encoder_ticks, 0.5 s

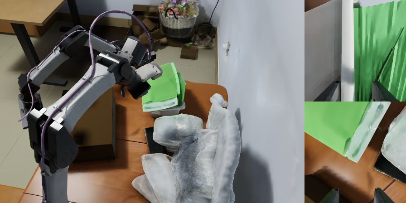R joints 31 111 118 -64 0 25, 415 -64 278, 47 28 -84, 15 -96 -24, 29. L joints 6 151 107 14 71 -52, 592 210 85, 37 -91 -16, -9 -21 97, 27. Camera 166 -622 877, 31 60 -74, 89 -46 0
2396,3308,3386,1323,2044,2336,29,2117,3762,3263,2204,2859,1455,27

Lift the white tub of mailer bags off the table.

2396,3308,3386,1323,2044,2336,28,2115,3763,3263,2191,2842,1463,28
